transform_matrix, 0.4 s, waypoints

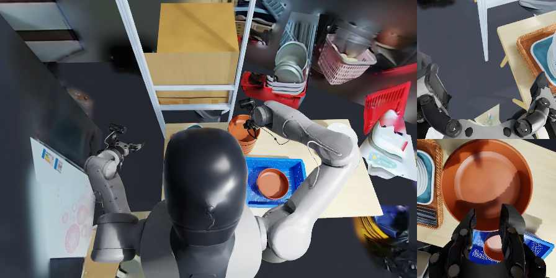R 521 -248 251, 31 14 -94, 32 -95 -3, 36. L 457 339 253, 78 -23 -58, -28 -96 -1, 121. Camera -43 -7 1246, 45 -3 -89, -3 -100 2
right matrix: 0.897 0.315 0.311 0.521 0.286 -0.948 0.136 -0.248 0.337 -0.033 -0.941 0.251; gripper: 0.036
left matrix: 0.555 -0.283 0.783 0.457 -0.170 -0.959 -0.226 0.339 0.815 -0.007 -0.580 0.253; gripper: 0.121

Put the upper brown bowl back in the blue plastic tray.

right matrix: 0.929 0.013 0.371 0.538 -0.024 -0.995 0.095 -0.316 0.370 -0.097 -0.924 0.248
